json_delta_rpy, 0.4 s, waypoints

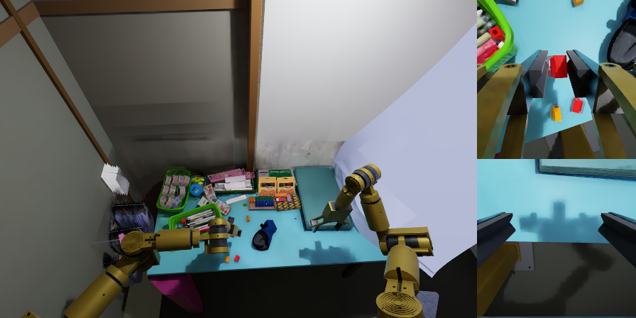R 436 -451 151, 3 1 -100, 2 -100 -1, 91. L 472 -40 103, 34 -12 -93, -33 -95 0, 21. Camera -41 -56 1217, 65 -2 -76, -5 -100 -1

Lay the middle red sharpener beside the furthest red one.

{"left": {"position": {"x": -82.5, "y": -70.3, "z": -39.7}, "rotation": {"roll": 0.3, "pitch": 0.1, "yaw": -25.5}, "grip": 0.20}}
